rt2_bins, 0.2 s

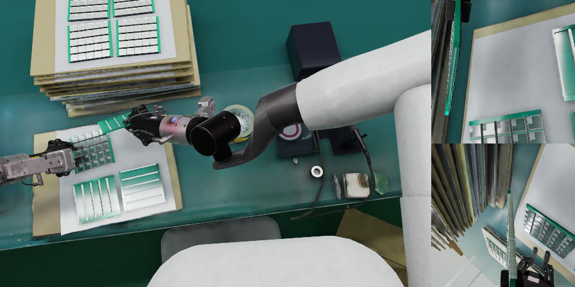R 417 181 132, 40 72 -56, -75 -9 -65, 5. L 392 334 45, 37 -49 -79, -92 -9 -38, 17. Camera 119 23 815, 31 -4 -95, -14 -99 0

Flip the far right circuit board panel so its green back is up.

0 125 129 121 122 119 121 255 128 127 128 147 108 89 190
